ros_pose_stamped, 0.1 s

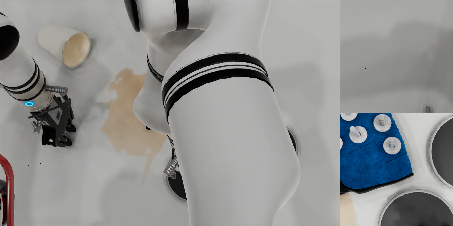R 273 -130 18, 1 -1 -100, -60 -80 0, 27. L 363 118 11, 0 0 -100, 98 -18 0, 20. Camera -16 -213 871, 43 15 -89, 3 -99 -15
right_pose: {position: {x: 0.2729, y: -0.1299, z: 0.0183}, orientation: {x: 0.949, y: -0.316, z: 0.005, w: 0.001}}
right_gripper: {position: 0.0270}
left_pose: {position: {x: 0.3634, y: 0.1182, z: 0.0110}, orientation: {x: -0.768, y: -0.640, z: -0.002, w: 0.001}}
left_gripper: {position: 0.0203}

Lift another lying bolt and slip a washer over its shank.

right_pose: {position: {x: 0.2735, y: -0.1291, z: 0.0163}, orientation: {x: 0.949, y: -0.316, z: 0.001, w: 0.002}}
right_gripper: {position: 0.0137}
left_pose: {position: {x: 0.3633, y: 0.1180, z: 0.0088}, orientation: {x: -0.770, y: -0.638, z: -0.002, w: 0.001}}
left_gripper: {position: 0.0000}
